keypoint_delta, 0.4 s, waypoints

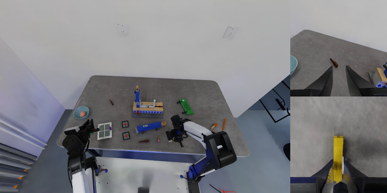R 233 875 323, 0 100 0, -20 0 98, 11. L -321 653 344, -1 18 98, 96 -28 6, 19. Camera 890, 1 77 64, 100 -1 0

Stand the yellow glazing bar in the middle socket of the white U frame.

R498466502477501527485498505 L500500500504498500495501500
